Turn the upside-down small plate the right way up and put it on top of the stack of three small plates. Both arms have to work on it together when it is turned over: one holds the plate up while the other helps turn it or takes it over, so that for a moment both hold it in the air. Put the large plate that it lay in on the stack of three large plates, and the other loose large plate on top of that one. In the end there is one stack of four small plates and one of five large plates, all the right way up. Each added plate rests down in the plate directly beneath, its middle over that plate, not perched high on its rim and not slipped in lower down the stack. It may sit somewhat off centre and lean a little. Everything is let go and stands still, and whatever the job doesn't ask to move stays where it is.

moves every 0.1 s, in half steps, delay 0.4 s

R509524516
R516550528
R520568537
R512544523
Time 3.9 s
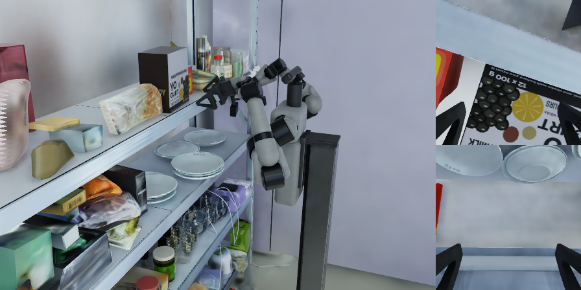C520 R520622745427562530463501407089e617636768 L483597643414535537474532409089e542645573

R502538532487498505500
R496540543481492512500
R498548553478494514500
R497544551476494516500
R494542552476494516500e511554465
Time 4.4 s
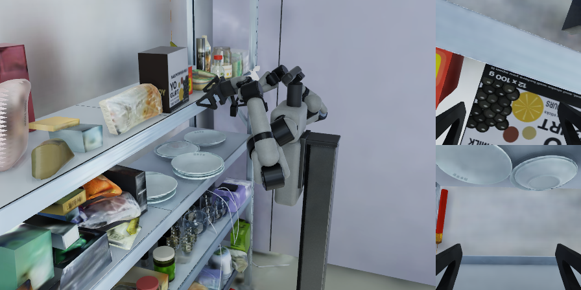C520 R523631752425560529464500407089e623648762 L483597643414535537474532409089e542645573

R494536552476494516500e507544471
R492540553476492516494
R488546555475492517494
R489530546479494517500
R479528539475494519500
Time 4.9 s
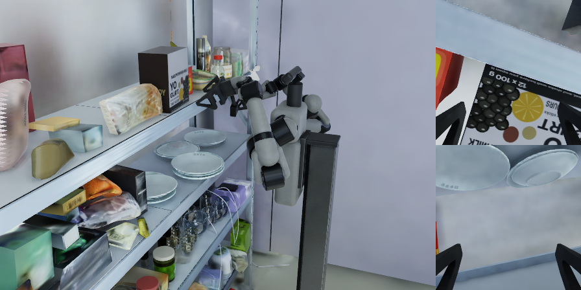C520 R521642766417554514471479407089e624662755 L483597643414535537474532409089e542645573

R468534537471490523500e491522493
R453536528466500516500e496504506
R447534518467508505500
R435528490470510495495
R433516485472512494495
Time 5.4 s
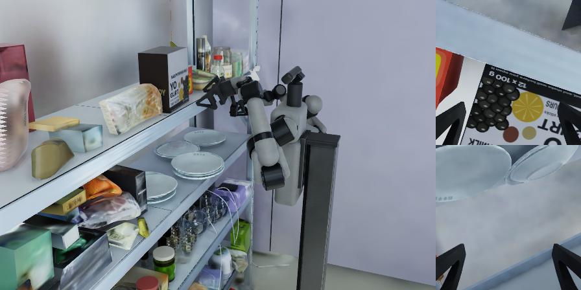C520 R515652778409541497483456412083e621670753 L483597643414535537474532409089e542645573

R445508482478510494500
R445506473480508493500
R439504467478508494500
R433506459478508494500
R459500474488506496500
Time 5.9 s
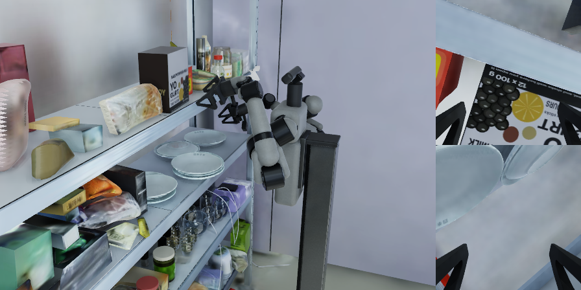C520 R501659778409542496474437427078e618669756 L483597643414535537474532409089e542645573

R459500474488506496500
R445504471481510495500
R434506456477508492500
R459496474486504497500
R458496478486506497500
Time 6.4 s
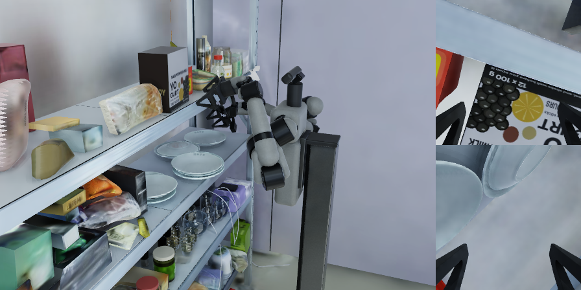C520 R488660773410544498466428439078e612666762 L483597643414535537474532409089e542645573

R445504473481510495500
R434506462479510491500
R457492485490508498500
R455492486488508498495
R444504480481512495495
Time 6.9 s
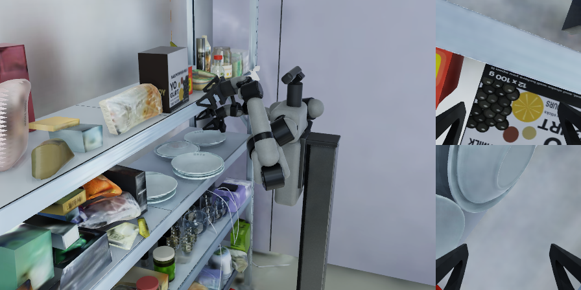C520 R475663763413549494459421455078e604662767 L483597643414535537474532409089e542645573

R435506464478510494500
R456490482487508499500
R455494480486508497500
R444506476481512495500
R432510461475510493500
